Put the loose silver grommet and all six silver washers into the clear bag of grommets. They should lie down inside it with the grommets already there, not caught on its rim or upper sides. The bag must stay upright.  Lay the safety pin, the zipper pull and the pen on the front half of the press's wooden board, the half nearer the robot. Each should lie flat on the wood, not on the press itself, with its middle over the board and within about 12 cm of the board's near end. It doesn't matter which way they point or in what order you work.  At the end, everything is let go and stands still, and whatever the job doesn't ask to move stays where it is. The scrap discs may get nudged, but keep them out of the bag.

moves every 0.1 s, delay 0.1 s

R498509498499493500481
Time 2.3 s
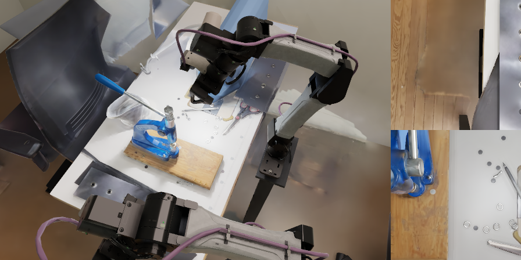C556 R504665397457589518538499592090 L460663293454587517536500593090

R496518496498485500481
R501540499498480497471
R506554502498476495480
R510566506499476493470
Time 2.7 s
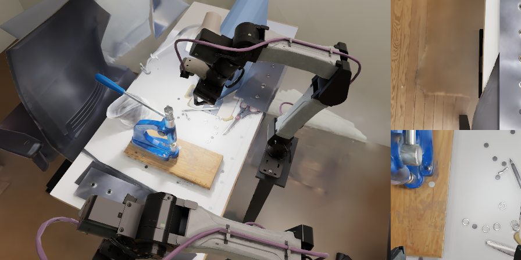C556 R505671397459590514531499595063 L460663293454587517536500593090

R509569508500477492480
R504571508501479491490
R499572508502481491500
R492576505502483489500
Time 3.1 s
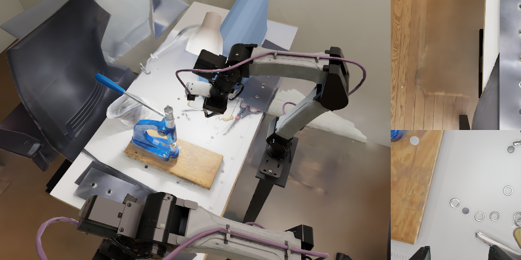C556 R512696400472596506514498599033 L460663293454587517536500593090

R488580502501485488500
R489571499501489490500
R491562497500492492500
R497542495500495495500
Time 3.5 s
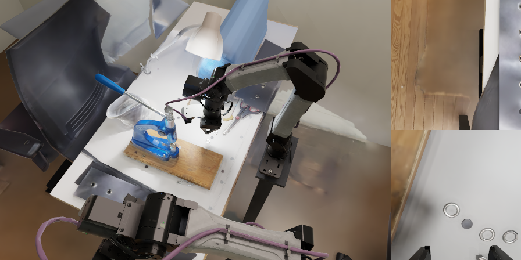C556 R512724401490599501499499600033 L460663293454587517536500593090

R503529495499497496500
R507515496499498496500
R509508496499498496500
R508505496499498496500
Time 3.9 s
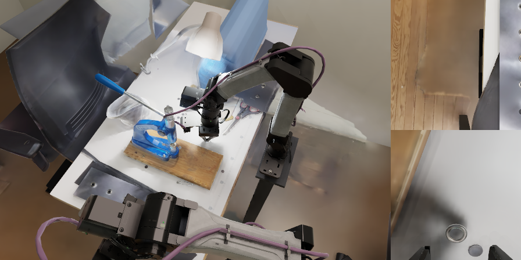C556 R511733400493600500497499600033 L460663293454587517536500593090

R509504496499499496500
R509504496499499496500
R509504496499499496500
R509504496499499496500
R509504496499499496500
R507504496499499496500
R506503497500499497500
